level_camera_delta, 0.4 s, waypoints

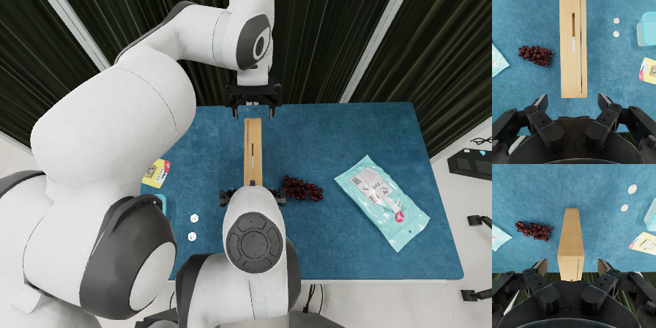R -5 622 197, -1 88 48, -100 -1 0, 85. L 1 623 417, 0 97 -24, -100 1 1, 85. Camera 867, -3 92 40, 100 3 0

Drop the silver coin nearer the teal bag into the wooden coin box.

R550457481491501499499 L459461447501484503496
